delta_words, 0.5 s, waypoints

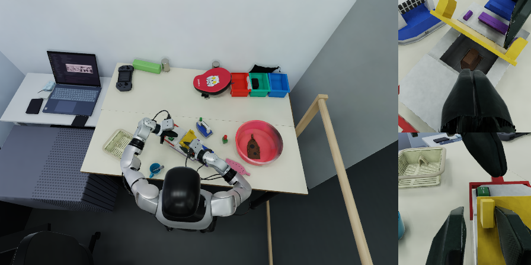R -63 952 431, -82 21 53, 55 2 84, 25. L -101 941 482, 77 64 2, 4 -2 -100, 0. Camera 1083, 2 88 47, 100 -2 0

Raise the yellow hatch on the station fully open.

R right 65 up 23 near 22 tipaway 2 cw 1 open 1 L right 2 up 6 tipaway 1 cw 1
